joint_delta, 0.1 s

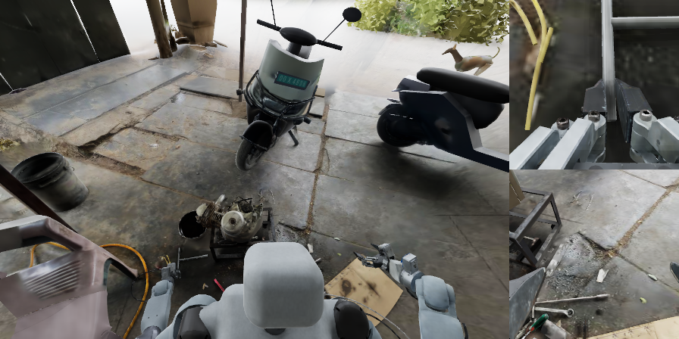R joints -134 52 109 122 52 -33 -51, 297 -457 525, 76 29 -58, 36 -93 1, 101. L joints 78 -50 -28 -65 -41 15 7, 385 541 23, 62 9 -78, 15 -99 1, 10. Camera -104 64 1456, 70 -2 -71, -2 -100 1

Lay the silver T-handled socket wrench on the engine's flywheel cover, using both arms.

L523507485465491511489490
